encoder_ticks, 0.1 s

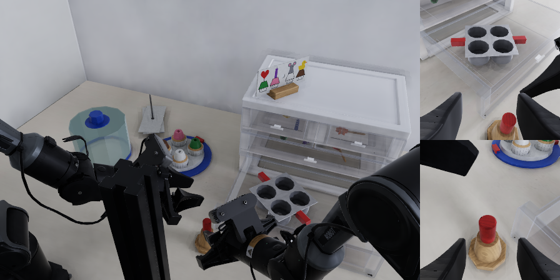R joints 48 100 -21 0 -43 0, 206 6 88, 48 70 -53, 83 -56 0, 43. L joints -48 76 -15 1 -26 0, 228 73 151, 62 -61 -50, -70 -72 0, 45. Camera -199 -140 657, 72 30 -62, 38 -93 0
2599,3189,1805,2048,1562,2045,43,1506,2911,1880,2060,1748,2043,45

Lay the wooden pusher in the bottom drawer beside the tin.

2601,3210,1790,2050,1554,2044,44,1506,2911,1880,2060,1748,2043,46
